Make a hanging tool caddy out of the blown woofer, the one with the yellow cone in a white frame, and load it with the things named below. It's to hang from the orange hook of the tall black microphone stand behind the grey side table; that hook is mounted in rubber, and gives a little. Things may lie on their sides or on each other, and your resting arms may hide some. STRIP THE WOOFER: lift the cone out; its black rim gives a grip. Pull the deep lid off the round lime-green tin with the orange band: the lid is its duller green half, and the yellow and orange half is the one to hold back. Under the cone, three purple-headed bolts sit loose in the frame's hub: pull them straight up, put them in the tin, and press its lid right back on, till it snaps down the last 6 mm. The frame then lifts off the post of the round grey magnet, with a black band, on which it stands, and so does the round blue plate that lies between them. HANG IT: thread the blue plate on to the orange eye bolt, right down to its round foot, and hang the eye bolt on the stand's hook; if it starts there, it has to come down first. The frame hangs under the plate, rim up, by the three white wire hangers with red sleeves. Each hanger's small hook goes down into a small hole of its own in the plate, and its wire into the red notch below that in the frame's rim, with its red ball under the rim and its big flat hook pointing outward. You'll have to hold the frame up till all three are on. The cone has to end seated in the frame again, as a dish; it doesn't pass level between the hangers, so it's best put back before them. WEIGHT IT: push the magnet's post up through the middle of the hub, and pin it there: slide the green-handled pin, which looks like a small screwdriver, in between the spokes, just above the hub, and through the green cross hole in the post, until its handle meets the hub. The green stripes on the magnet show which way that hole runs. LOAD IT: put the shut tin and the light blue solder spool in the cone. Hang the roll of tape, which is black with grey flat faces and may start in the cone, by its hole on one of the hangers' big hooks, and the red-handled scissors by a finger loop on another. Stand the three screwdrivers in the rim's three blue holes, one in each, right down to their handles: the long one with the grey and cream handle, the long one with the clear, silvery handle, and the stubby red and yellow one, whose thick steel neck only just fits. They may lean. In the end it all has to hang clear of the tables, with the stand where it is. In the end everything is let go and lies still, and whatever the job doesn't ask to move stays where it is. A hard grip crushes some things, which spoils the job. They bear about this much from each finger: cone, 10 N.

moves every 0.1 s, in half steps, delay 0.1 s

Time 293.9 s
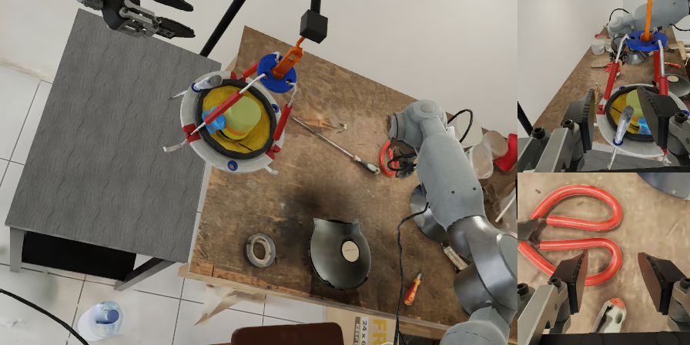C557 R715724360550586506508503400046e671632269 L539632351595529513514500401036e424613262

R497494511502464496500
R499494510504464495500
R502496508504464495500
R500498507504462495500
R501500506504462495500
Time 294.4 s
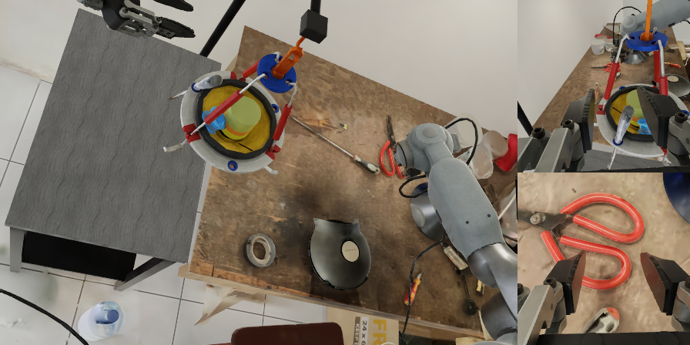C557 R717722363549583526539506408049e680629258 L539632351595529513514500401036e424613262

R503500505504464495500
R503500505504464495500
R503500505502462496500
R505502504502464496500
R508500505504464495500
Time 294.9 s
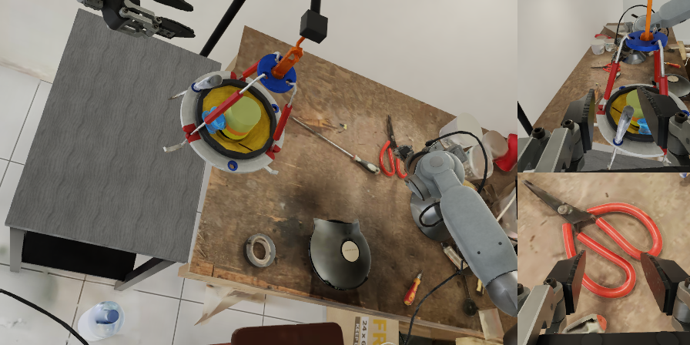C557 R717721366540580545568507427049e687626247 L539632351595529513514500401036e424613262

R508500505504464495500
R509500504504464495500
R509498506504464495500
R514500503503466493500
R514500503503466493500
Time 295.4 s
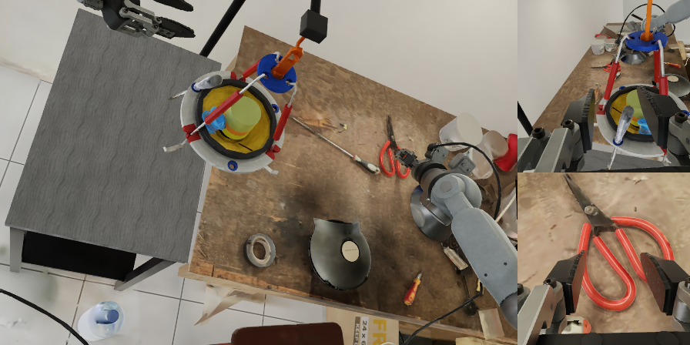C557 R718721369525576560589506455049e689624241 L539632351595529513514500401036e424613262

R514500503504466495500
R515500498502482496500
R518498499502484496500
R506498506502472496500
R514500503502480496500
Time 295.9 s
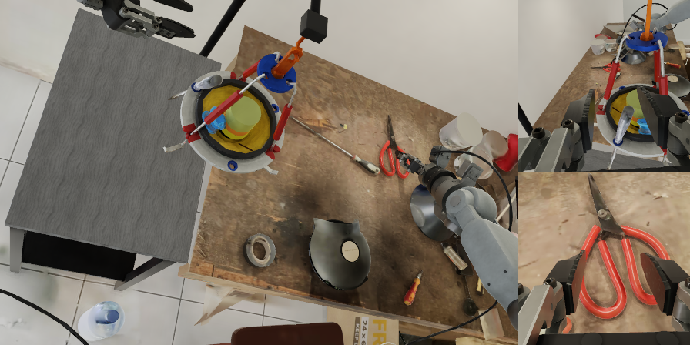C557 R718720370510573568598504480049e690624240 L539632351595529513514500401036e424613262

R516498504502480496500
R507500508504472495500
R514500503501480495500
R514504496498494497500
R504502500
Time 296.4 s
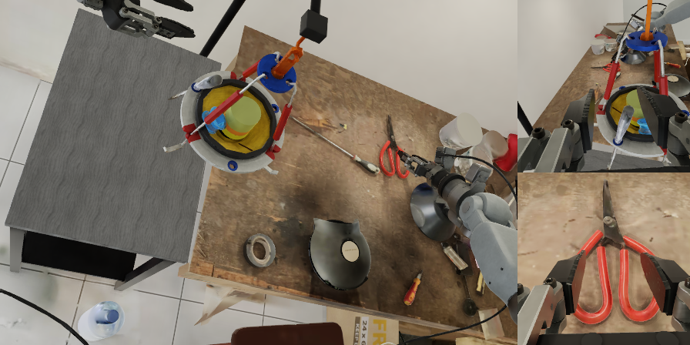C557 R720720371500571570600501499049e688625243 L539632351595529513514500401036e424613262

hold
hold
R500520504500496500500
R501536509
R503542505500496500500
R507532503
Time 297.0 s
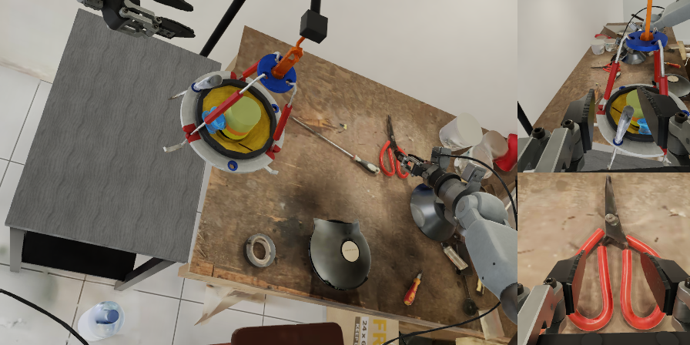C557 R720724373498571571600502502049e687627246 L539632351595529513514500401036e424613262

R508526502
R505520501
R501514502
R502512503
R502510503
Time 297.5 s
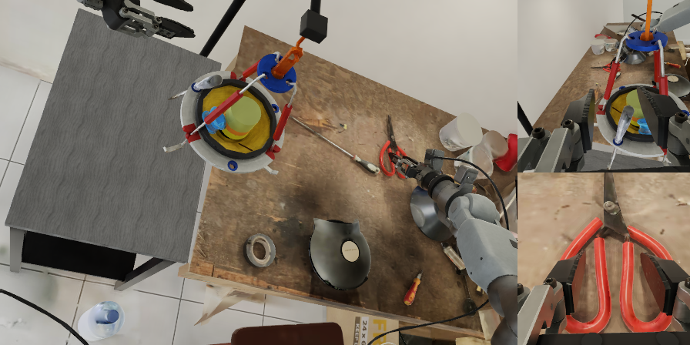C557 R720729374497571570600502502049e684631250 L539632351595529513514500401036e424613262

R501510502
R501510502
R499510503
R499508503
R501504502500498500460
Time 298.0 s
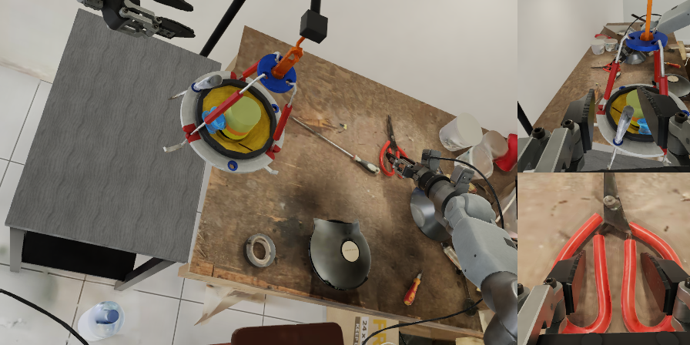C557 R720731374497571570600501502049e683633252 L539632351595529513514500401036e424613262

R502502499500498500460
R502502499500500500462
R502502499500500500465
R502502499500500500465
R502502499499500498465
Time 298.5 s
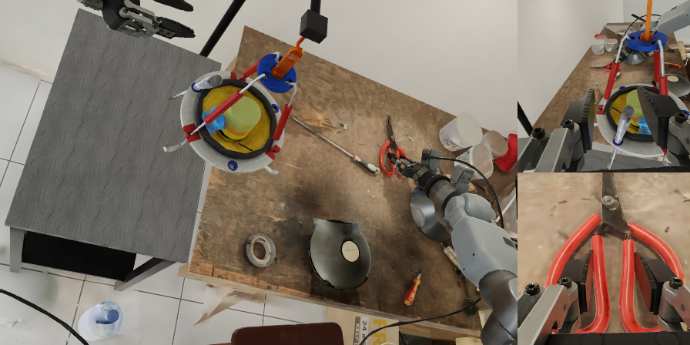C557 R720731375497571570600502503035e682634253 L539632351595529513514500401036e424613262

hold
hold
hold
hold
R499474498
R499444498
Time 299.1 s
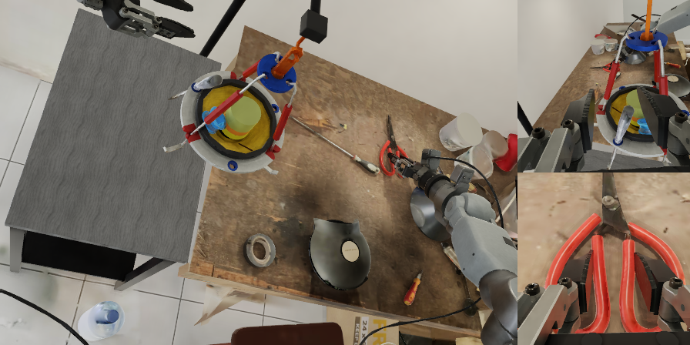C557 R720731374497572570600501503035e683633252 L539632351595529513514500401036e424613262

R492428502507506508490
R486430504514512512490
R467442496518516517490
R457444495520520521490
R444450492518524522490
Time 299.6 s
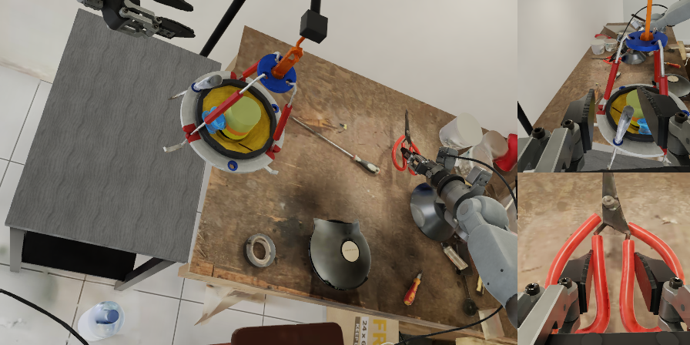C557 R719717373500565576599510492035e689625241 L539632351595529513514500401036e424613262

R433456489517526520490
R418466484511524519490
R414474482509522518490
R430480489507514515490
R432486485504514514490
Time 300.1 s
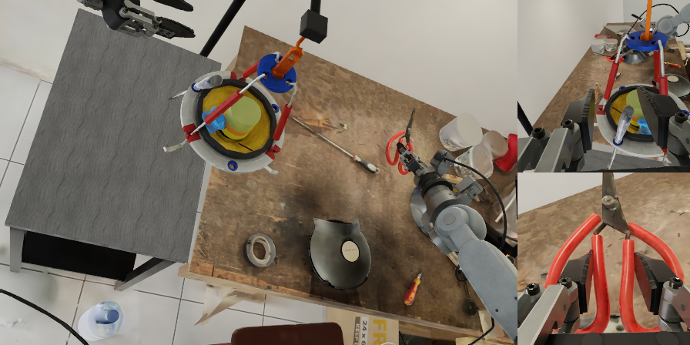C557 R705708368509558581592526471035e693622227 L539632351595529513514500401036e424613262

R436484480503522517490
R436488483502516515490
R433488482503516517490
R437486477501522521490
R444490485500514516490
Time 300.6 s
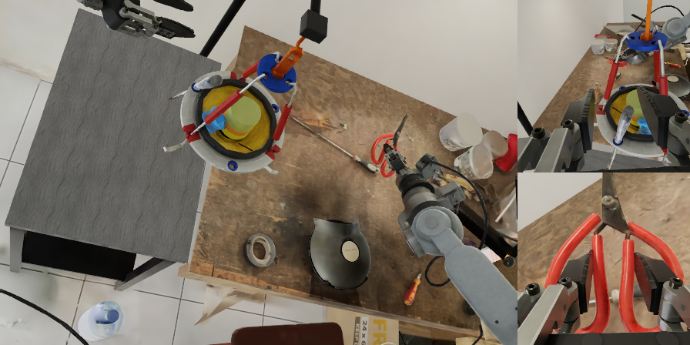C557 R692707362516559579580539455035e694621224 L539632351595529513514500401036e424613262

R444486485501514518490
R443486476500524523490
R428484474498524527490
R429484475499522529490
R434482477499520529490
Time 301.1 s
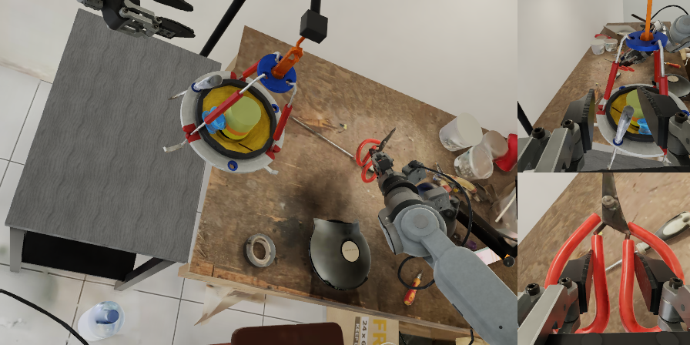C557 R677705356520564575560552440035e694621223 L539632351595529513514500401036e424613262

R436484476499518529490
R438482475500518531490
R440482471501518532490
R443482472499518533490
R442484470499516533490
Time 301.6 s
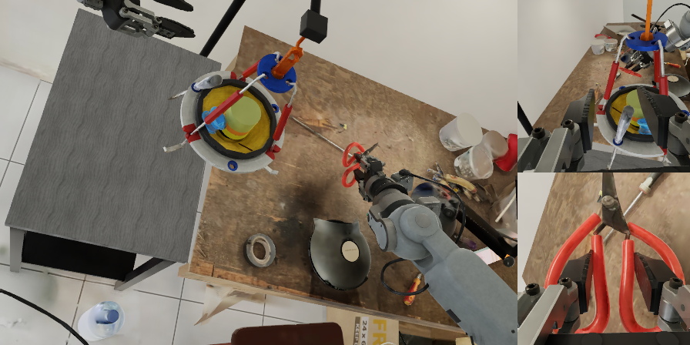C557 R662703348513570570531564430035e694621222 L539632351595529513514500401036e424613262

R441480473501514532490
R441482468499512533490
R441480468499510533490
R440482464500512535490
R460490473499508526490e488570453
